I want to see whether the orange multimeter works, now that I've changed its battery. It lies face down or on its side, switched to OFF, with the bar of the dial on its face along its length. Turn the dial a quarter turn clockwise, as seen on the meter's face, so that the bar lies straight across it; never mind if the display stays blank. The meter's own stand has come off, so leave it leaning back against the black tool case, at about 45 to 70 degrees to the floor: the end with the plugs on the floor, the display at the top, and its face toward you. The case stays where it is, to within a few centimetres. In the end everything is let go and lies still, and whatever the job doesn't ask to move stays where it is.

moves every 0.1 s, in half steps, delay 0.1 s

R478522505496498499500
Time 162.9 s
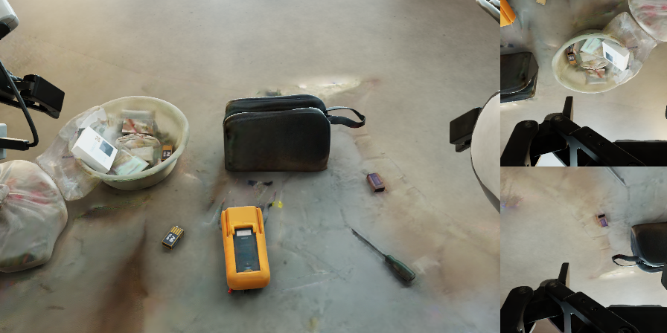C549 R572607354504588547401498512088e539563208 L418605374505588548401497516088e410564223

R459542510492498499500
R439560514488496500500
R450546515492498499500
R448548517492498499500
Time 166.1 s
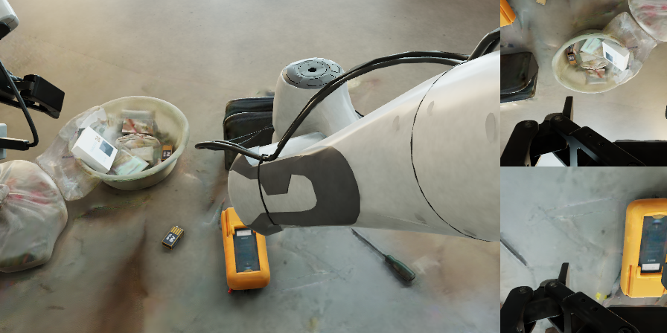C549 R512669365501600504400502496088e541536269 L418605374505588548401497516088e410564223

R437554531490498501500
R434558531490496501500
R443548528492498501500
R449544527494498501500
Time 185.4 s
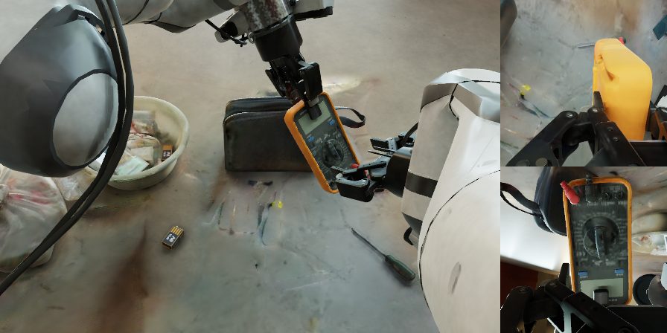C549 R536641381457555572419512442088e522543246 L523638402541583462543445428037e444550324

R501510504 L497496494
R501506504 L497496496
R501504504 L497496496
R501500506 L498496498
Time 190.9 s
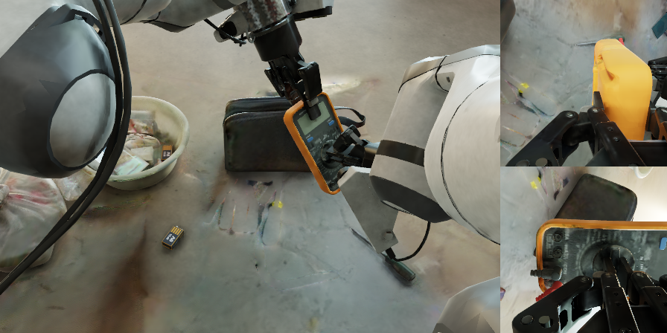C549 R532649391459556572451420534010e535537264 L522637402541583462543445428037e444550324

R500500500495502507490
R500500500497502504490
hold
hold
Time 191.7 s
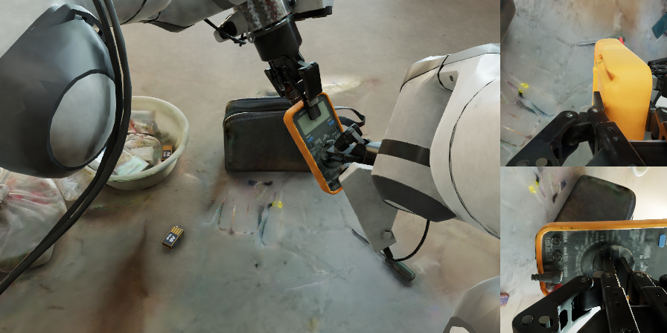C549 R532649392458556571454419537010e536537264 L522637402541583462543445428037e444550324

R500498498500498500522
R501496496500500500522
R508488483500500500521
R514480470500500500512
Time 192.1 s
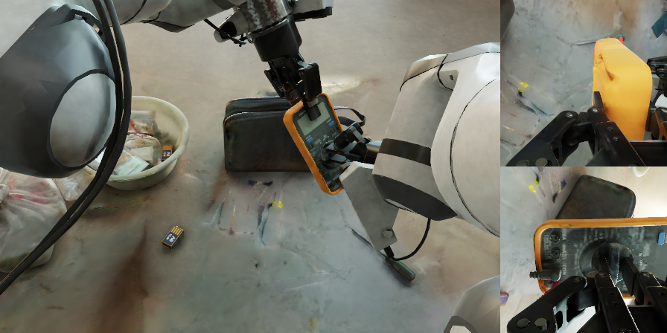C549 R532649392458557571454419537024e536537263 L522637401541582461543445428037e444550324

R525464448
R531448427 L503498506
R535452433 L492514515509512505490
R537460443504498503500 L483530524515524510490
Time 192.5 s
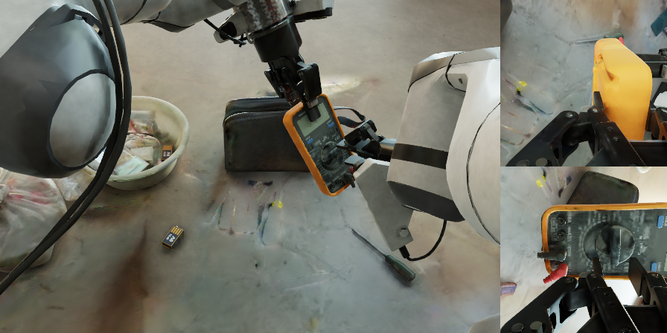C549 R538646389459559570453421539032e535537259 L522637401540583461543445428037e444550324

R539472457504498503500 L476538533518536516490
R542484466504496503500 L477542539520542517490
R545488474503496504500 L477542541519546520490
R545490478503498504500 L478542543517548520490
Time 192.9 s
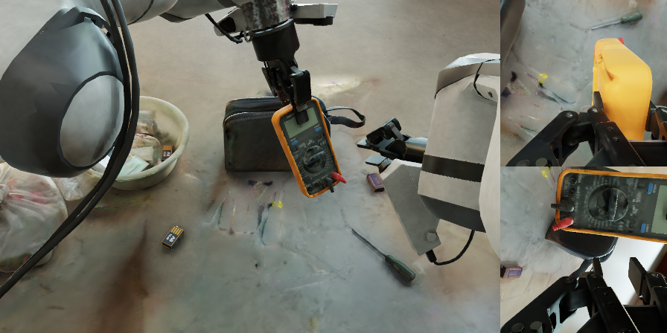C549 R544641385460558571453421538032e534539252 L517640403530588462536453419037e445551325

R544490480503498506500 L478546543515550520490
R538490483503498506500 L480550545515550520490
R522490485503496506500 L482566547513550520490
R507492489503496504500 L486576546511550521490
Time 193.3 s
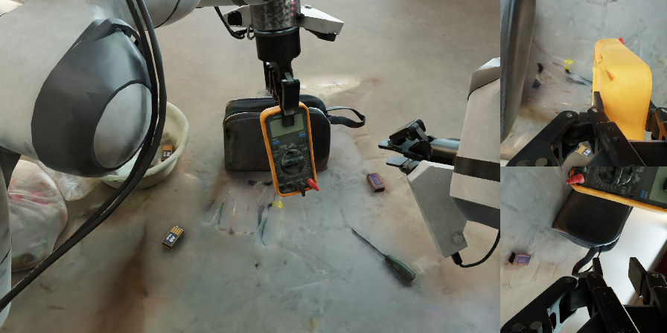C549 R554640384460558571453421539032e535538252 L512647408510593466517464408037e449556329

R495494491503496504500 L495562537506536515490
R489494493503496504500 L500562532504526512490
R489494493503496504500 L502558528501518508490
R489494493503496504500 L499554526501514506490
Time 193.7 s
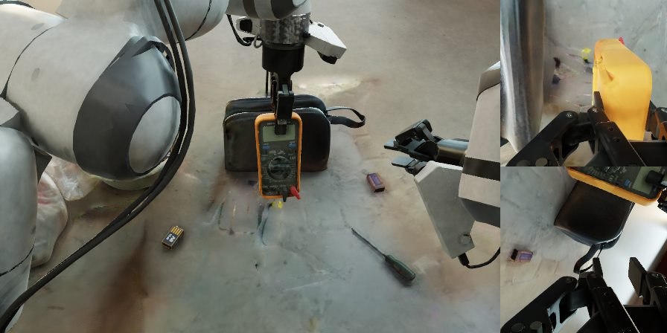C549 R555640383460558571453421539032e535538252 L510655411498595468505468405037e453561332

R493496493 L501548524503510504490
R495496493 L503542524502508502490
R497498492 L503538526504506501490
R497500492 L505534526504506501490
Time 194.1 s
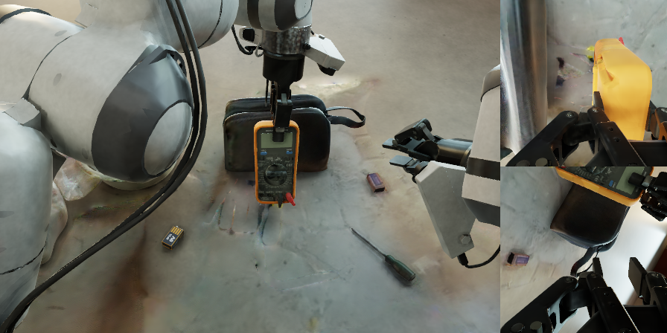C549 R554640383458557571454419537032e534538252 L509662413495594467502467406037e455564335

R497502492 L503534526504506499490
R497502492 L503528524504506499490
R497502494 L503528524504504499490
L503528524
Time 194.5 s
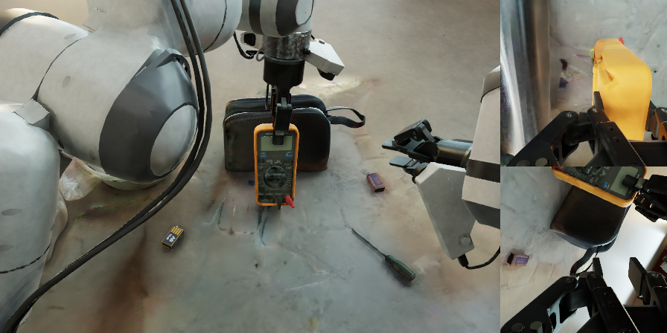C549 R554639383458557571454419537032e534539251 L509664413494594467502467405037e456566336

L503528524
L503524522
L505520520
L505516520
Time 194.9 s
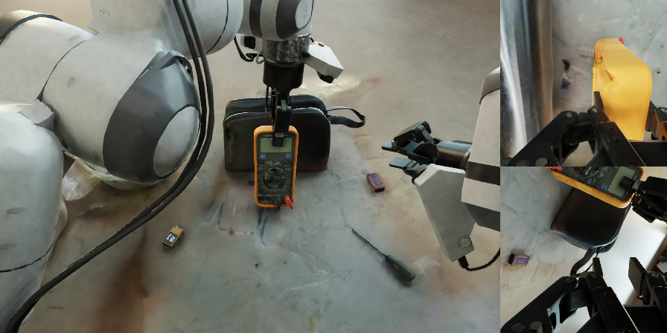C549 R554639382458557571454419537032e533539251 L509666414494594467502467405037e457567337

L505514520
L505514520
L502514516
L502510512
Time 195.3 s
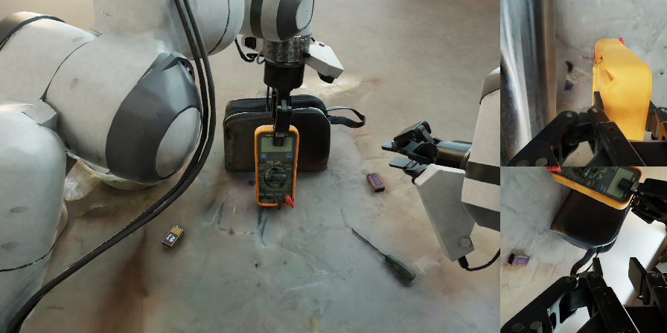C549 R554639382458557571454419537032e533539251 L510667415494595468501468405037e457568337

L499506506
hold
hold
hold
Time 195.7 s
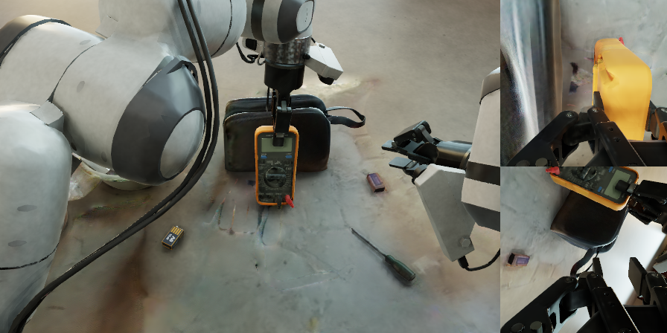C549 R554639382458557571454419537032e533539251 L510669417494595469500469405037e458569338

hold
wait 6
L499498496500500500514
L499496496500500500513
L500492498500500500513
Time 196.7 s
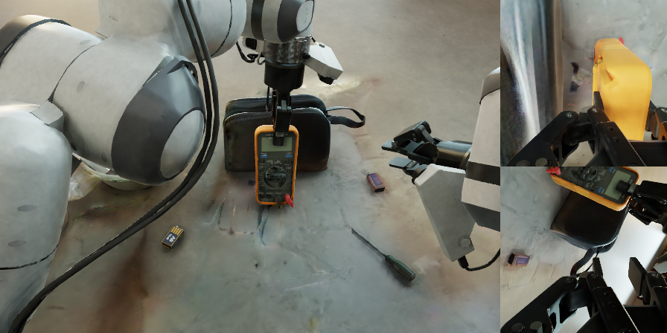C549 R554639382458557571454419537032e533539251 L510669417494595469500469405037e457569338

L498488500500500500507
L498486502
L499486504
L497492510
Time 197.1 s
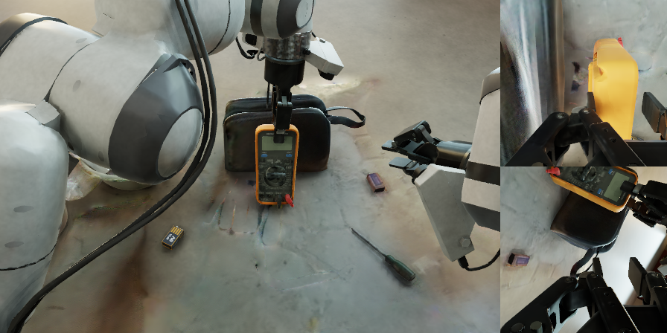C549 R554639382458557571454419537032e533539251 L510666418495595470500470405050e457568338

L498496514
L498502518
L499508522
L500502518
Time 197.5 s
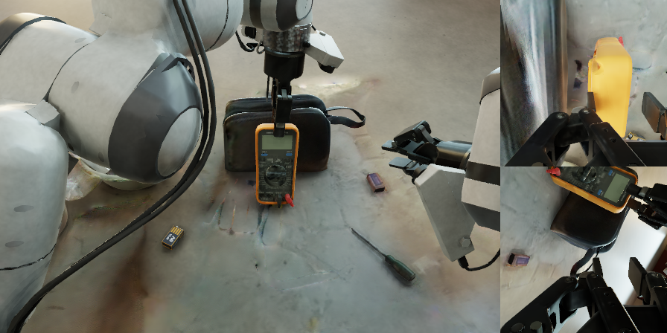C549 R554640382458557571454419537032e533539251 L510664419495596471500471404050e457568338

L500494514
L501468504
L499446496
L499412474
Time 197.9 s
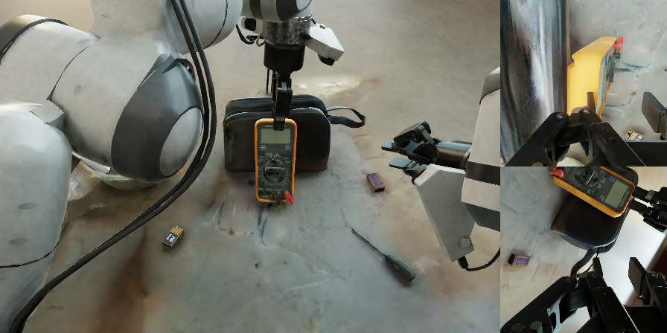C549 R554640382458557571454419537032e533539251 L510660421495595470500470404050e457569338

L496384454
L494408458
L498444468
L497486478
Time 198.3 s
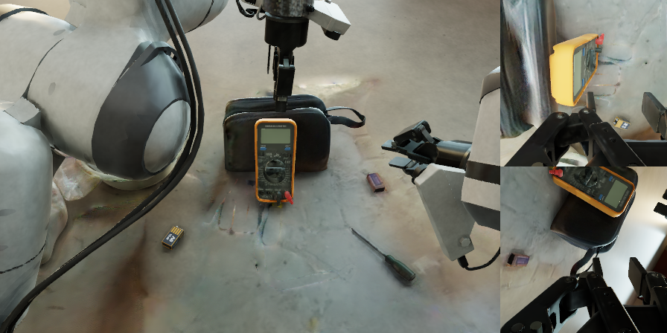C549 R554640382458557571454419537032e533539251 L510644418495595471498471404050e455564335

L498514482497496504500
L498524484495496505500
L498520488497498504500
L501514492
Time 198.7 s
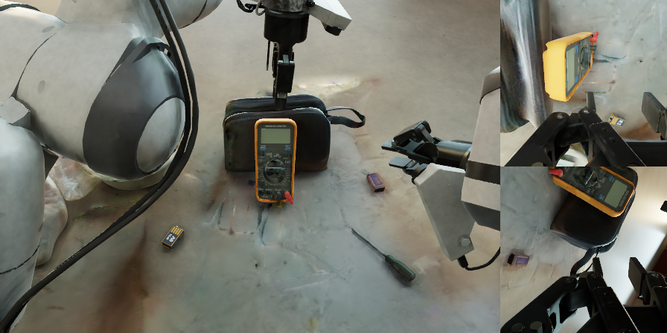C549 R554640382458557571454419537032e533539251 L509643416495595470499470405050e454563334

L504506497
L504502501
L503502504
L501500504
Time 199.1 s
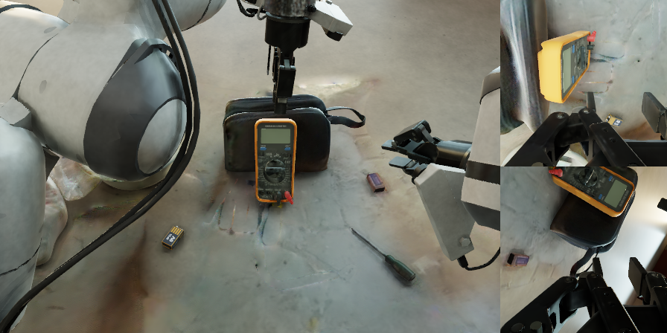C549 R554639382458557571454419537032e533539251 L510644415494595469500469405050e454563334

L501500504
L503500504
L503500504
L503500504
L503500504
L503500504
L503500504
L503500504
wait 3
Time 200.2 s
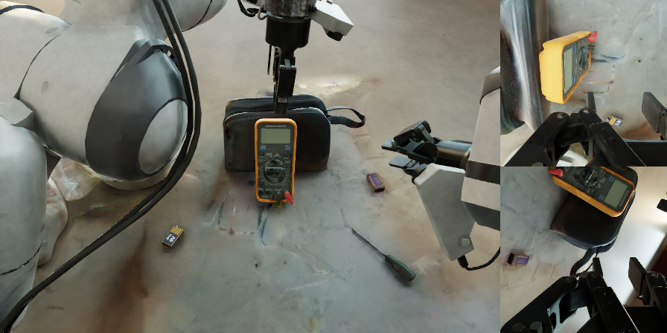C549 R554639382458557571454419537032e533539251 L510644415493595469500469405050e455563334

hold
hold
hold
hold
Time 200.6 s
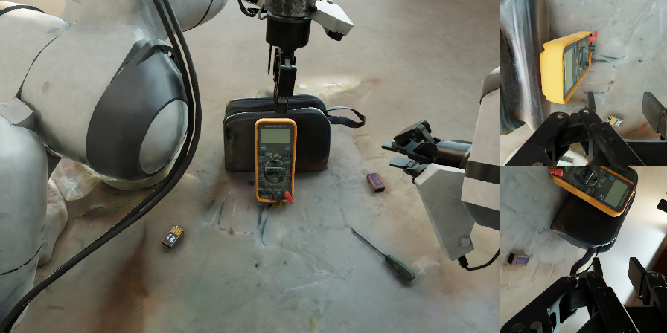C549 R554640382458557571454419537032e533539251 L510644415493595469499469405050e455563334

hold
hold
hold
hold
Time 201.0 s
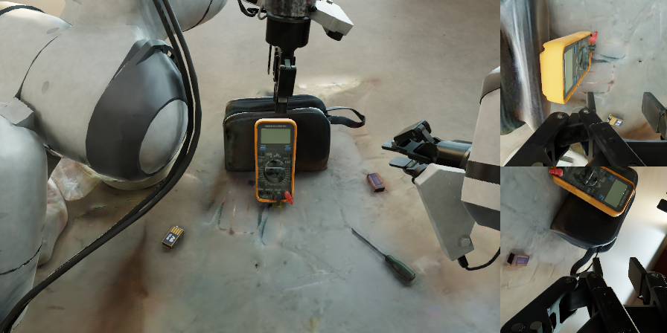C549 R554640382458557571454419537032e533539251 L510644415494595469500469405050e455563334

done
